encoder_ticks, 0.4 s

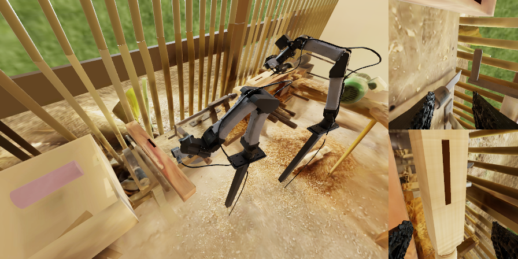R joints 24 111 119 -67 3 -83, 437 -123 257, 50 15 -85, 82 24 52, 84. L joints 86 92 42 -4 54 -43, 159 635 101, 83 29 -48, 44 17 88, 42. Camera -358 780 723, 66 -28 -70, -39 -92 0
2319,3309,3402,1290,2087,1099,84,3031,3093,2529,2000,2660,1562,42

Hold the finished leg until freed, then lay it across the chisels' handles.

2321,3317,3402,1304,2089,1080,83,3028,3116,2506,2195,2703,1446,42
